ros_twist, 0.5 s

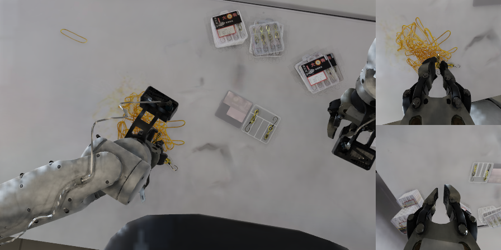R 391 -266 90, -36 12 -93, 31 95 0, 13. L 323 107 44, 35 -15 -92, -39 -92 0, 7. Camera 189 15 1028, 18 3 -98, 14 -99 0

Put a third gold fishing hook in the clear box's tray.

right_twist: {linear: {x: 0.000, y: 0.000, z: 0.000}, angular: {x: 0.00, y: 0.00, z: 0.00}}
right_gripper: {position: 0.013}
left_twist: {linear: {x: 0.095, y: -0.245, z: -0.001}, angular: {x: 0.10, y: 0.23, z: 0.01}}
left_gripper: {position: 0.000}
